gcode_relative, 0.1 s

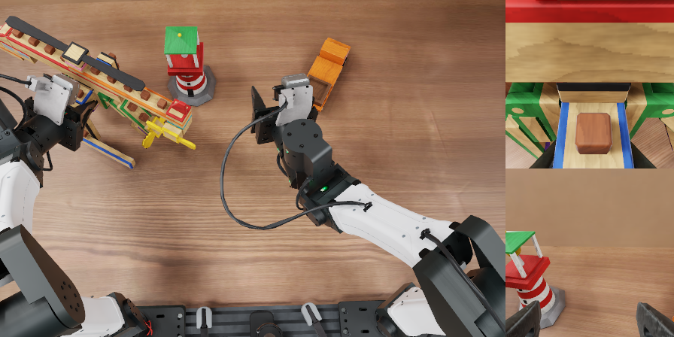R 401 -27 200, 95 25 -20, 23 -96 -13, 61. L 409 328 158, 78 -37 -49, -48 -87 -10, 31. Camera 27 25 885, 31 -2 -95, -3 -100 1

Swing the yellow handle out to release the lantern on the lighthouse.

T1 G91 G1 X0.0 Y0.0 Z0.0 A0.0 B0.0 C0.0 S62.0
T2 G91 G1 X0.0 Y-0.1 Z-1.9 A0.0 B0.0 C0.0 S0.0
